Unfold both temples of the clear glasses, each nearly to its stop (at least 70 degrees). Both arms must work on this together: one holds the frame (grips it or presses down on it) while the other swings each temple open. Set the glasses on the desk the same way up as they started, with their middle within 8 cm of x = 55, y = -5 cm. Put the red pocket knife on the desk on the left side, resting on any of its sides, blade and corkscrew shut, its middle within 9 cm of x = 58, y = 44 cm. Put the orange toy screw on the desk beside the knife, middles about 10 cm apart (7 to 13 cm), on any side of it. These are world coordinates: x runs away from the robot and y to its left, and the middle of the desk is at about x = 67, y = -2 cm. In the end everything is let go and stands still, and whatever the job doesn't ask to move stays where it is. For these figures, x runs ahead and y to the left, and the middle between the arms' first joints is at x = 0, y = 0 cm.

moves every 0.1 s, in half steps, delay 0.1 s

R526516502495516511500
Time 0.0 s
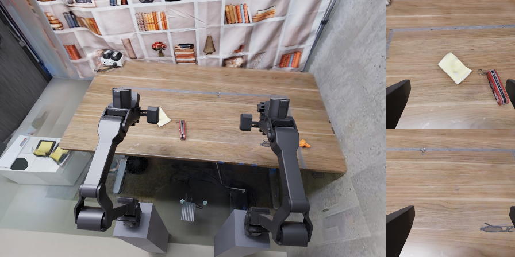C555 R572666378506565576600499493087 L451664389510562578599500488086

R551530506490534520500
R580550510485554530495
R595556512484564537495
R610564513484574541495
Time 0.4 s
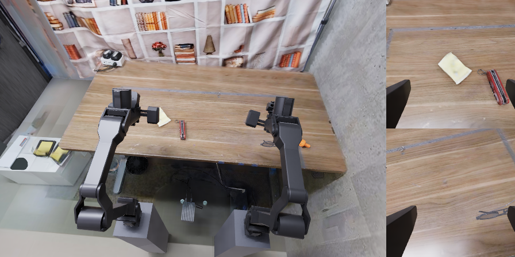C555 R586675380517574565591515460079 L451664389510562578599500488086

R616570514483580543500
R619572513485584542493
R619574513486584540500
R619572513488582537494
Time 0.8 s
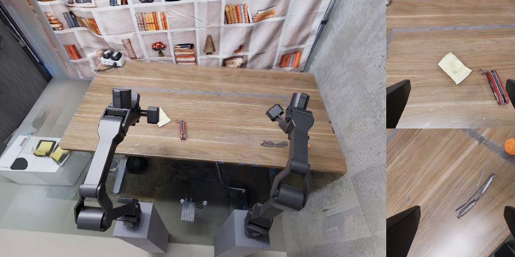C555 R609690383525587543547528416071 L451664389510562578599500488086

R618572515487582534500
R616570514489582530495
R615572512487582529500
R593576511491562522500
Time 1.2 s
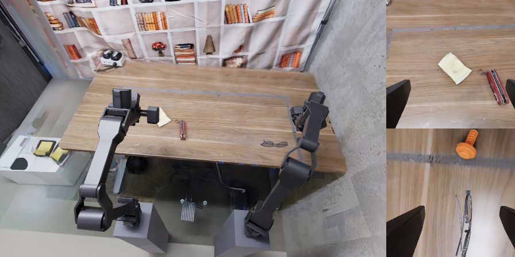C555 R632705386524595519488522403064 L451664389510562578599500488086

R570576513494542512500
R535556511497518505500
R514532507
R504512502
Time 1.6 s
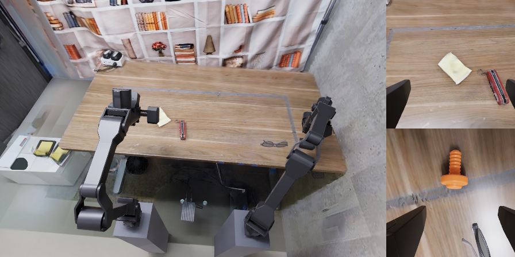C555 R641717387521597511468518407065 L451664389510562578599500488086

hold
hold
hold
R507510504
R513522505
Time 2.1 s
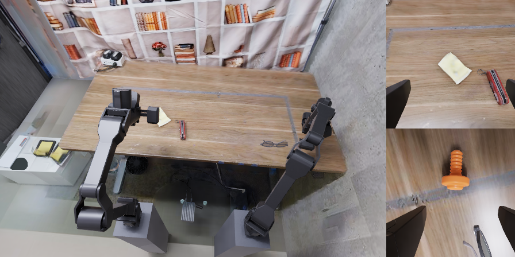C555 R642718387521597512468518407065 L451664389510562578599500488086

R522534505499498497500
R526540506
R523544507
R521544508
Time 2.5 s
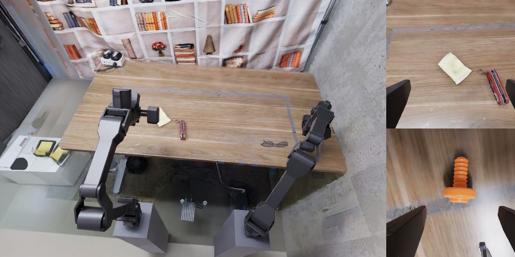C555 R646725388521597511469518407065 L451664389510562578599500488086

R515536505
R509528505
R505522503
R503516504
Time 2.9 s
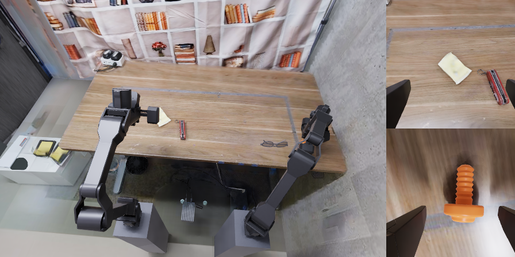C555 R648732389522597511469518407065 L451664389510562578599500488086

R502508501500498500460
R502502501500498500460
R500500500500500500471
R502500501500500500490
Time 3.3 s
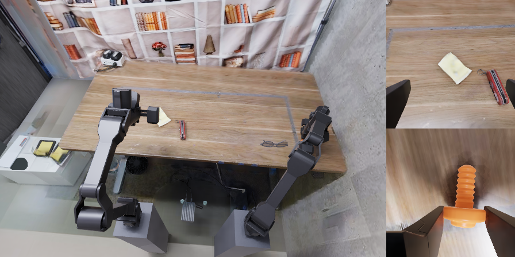C555 R648733389521597511470518406031 L451664389510562578599500488086

R500502500500500500492
R499500502500500500492
R500502500500500500492
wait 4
R497490501
R496482500501502503490
R479448501501500503490
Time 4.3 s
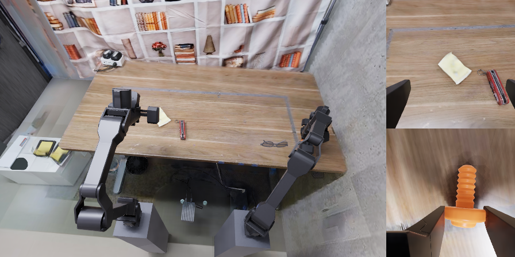C555 R648732389521597511470517406031 L451664389510562578599500488086

R466414501500496500490
R440412503500490500490
R417430505497484501490
R395460503497480501490
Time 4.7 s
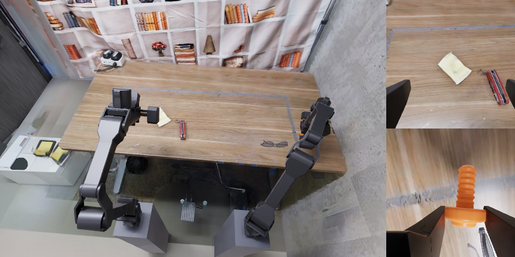C555 R637716390519597512475517405031 L451664389510562578599500488086

R378480501498476499490
R368492503498472499490
R366496503498470499490
R364496503498468499490
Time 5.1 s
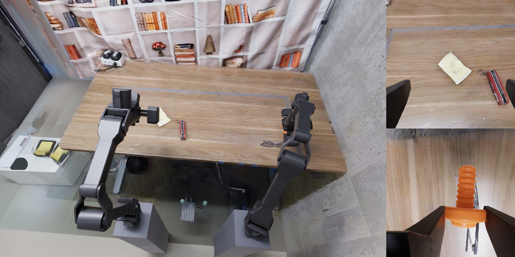C555 R612713390516598514494515401031 L451664389510562578599500488086

R364498503498468499490
R364496503498466499490
R364496503498464499490
R365496501498464499490
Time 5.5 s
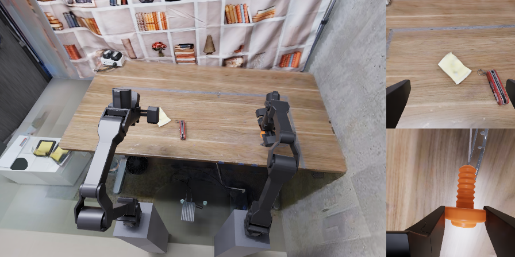C555 R584713390513598516518514403031 L451664389510562578599500488086

R364496503498462499490
R364496503498462499490
R366496503498464499490
R366496503498464499490
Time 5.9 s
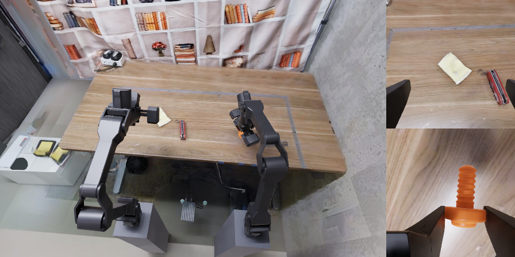C555 R557712390509598518543512410031 L451664389510562578599500488086

R363496504498464499490
R368502503499466497490
R376510502499470497490
R395524503499474497490
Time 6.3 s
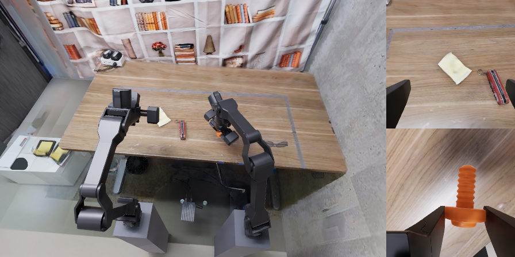C555 R531713390506598518563511423031 L451664389510562578599500488086

R411538502498480499490
R436556503498486499490
R452566502499490497490
R474560502
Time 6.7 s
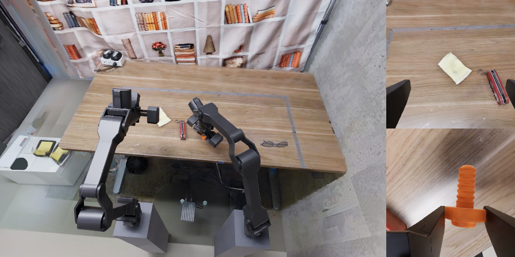C555 R517724390505598517571509430031 L451664389510562578599500488086

R486548502
R495526502
R499514502
R500504500500498500528
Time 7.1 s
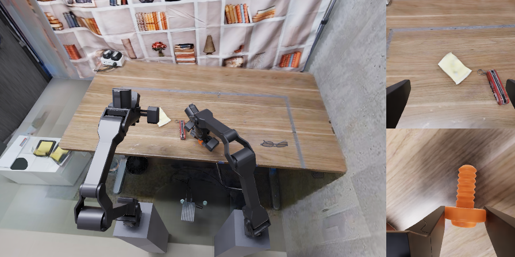C555 R515731390506598517572508431031 L451664389510562578599500488086

R500500500500498500528
R500500500500500500520
hold
hold
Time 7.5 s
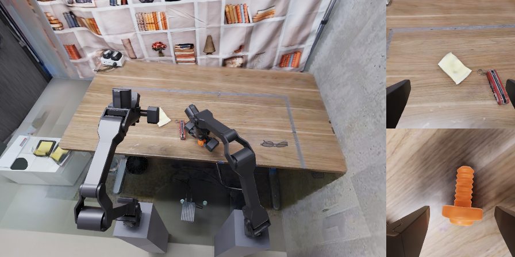C555 R515731390506598517572508431058 L451664389510562578599500488086

hold
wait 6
R498478495 L520522506495500497500
R497458492 L538544508489500495500
R504434488502498501500 L559572512483500494490
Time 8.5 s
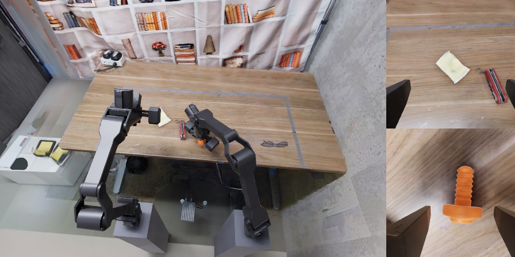C555 R515727390505598517572508431057 L455668390512564576599498487086

R508424484504496502500 L570582518481500493490
R523414485510488503500 L581596521479498494491
R540410482513482502500 L586602521478496495500
R530446489508488502508 L553562511486496497489
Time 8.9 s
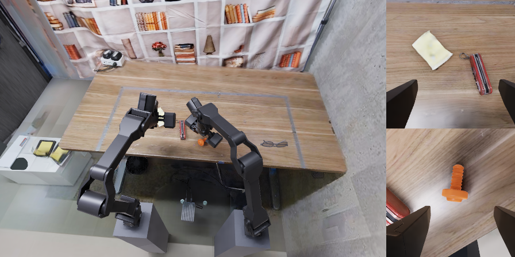C555 R519710387502597523577513437057 L470687393513574566599493489065

R511482497502496501508 L518518505
R498502499500500500505 L497496501
hold
hold
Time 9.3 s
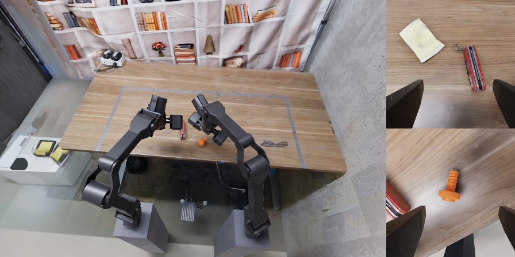C555 R520708386501597524578514439066 L472690394513576564599492490062

hold
hold
R527496500499510497500
R553490502500520496500
R578488501501530494491
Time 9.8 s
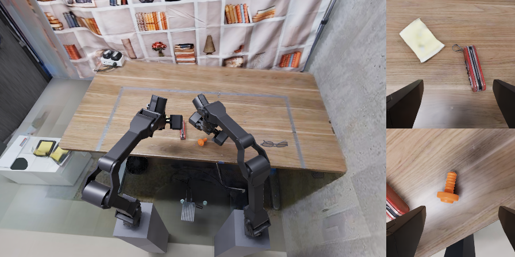C555 R525707386504597524574513434066 L472690394513576564599492490062

R589484501501536494491
R606480498500544491492 L510514507497500501500
R619480500500548491500 L517530511
R623480500501550489490 L528544516494498499500
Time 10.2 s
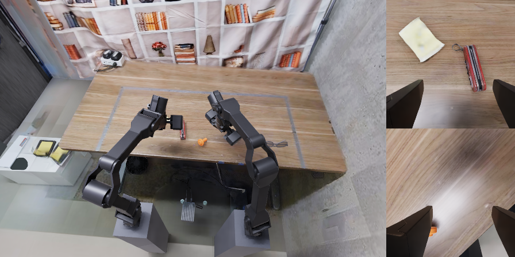C555 R545704387517596521553509416045 L474692394512576563599493490062

R623478500501550489500 L530552520493498501500
R621476501501552489489 L536560525493496501500
R621478501501552489500 L540566527493496501500
R606482500502544492489 L541568525493496501495
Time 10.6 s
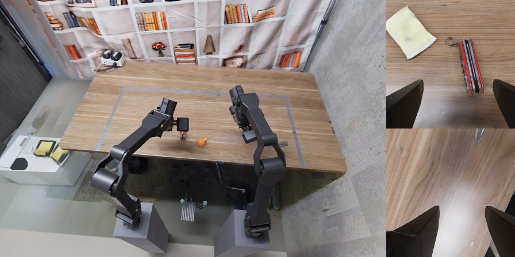C555 R570699387530594514521507402031 L480704399510580559599493493062

R590486499499538493500 L541568525492496503495
R567488501501528494500 L535558524493494501500
R551490501501522494506 L532550521495494502500
R526494502501510498500 L524536514
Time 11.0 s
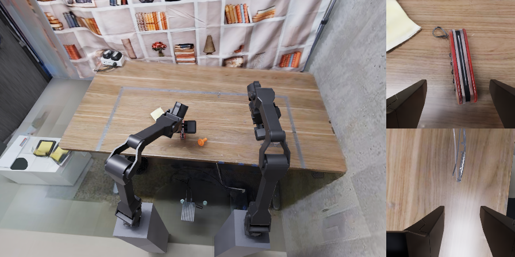C555 R585697388537593507500508400030 L487717403507583556600494497056

R509498500 L519528512497498501500
L510514507
L504502505
hold
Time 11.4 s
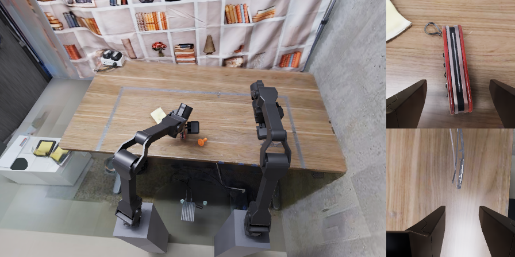C555 R586697388537593506498507400030 L489720404506584555600494498056

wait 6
L500510504
L502518510
L504532518
L503540524500498500500
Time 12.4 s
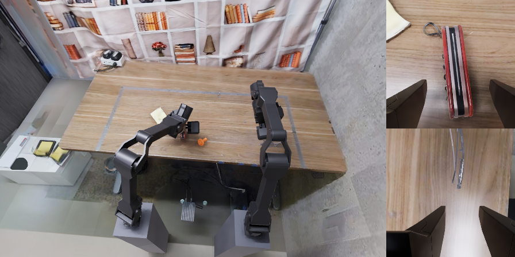C555 R586697387537593506499507400030 L490723406506583555600494498056

L503540524
L503536524
L503530521
L503524517
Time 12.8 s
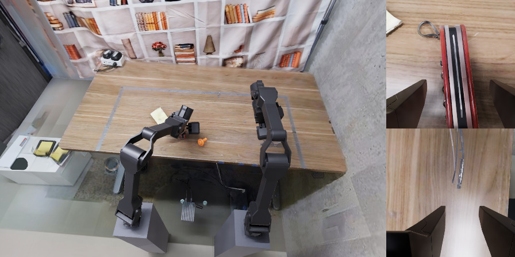C555 R586697387537593506499507400030 L490731411505583555600494499056

L503516513
L502512510
L502506505500500500460
L502502501500500500460
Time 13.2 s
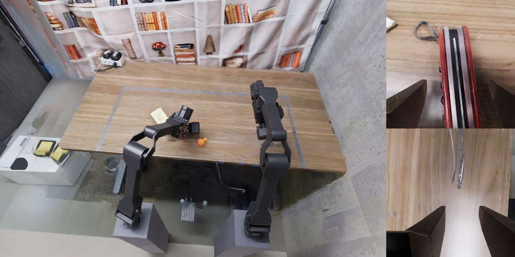C555 R586697387537593506499507400030 L490734412505583555600494499043

L500500500500500500467
L502500501500500500485
L501502498500500500487
L500502500500500500487
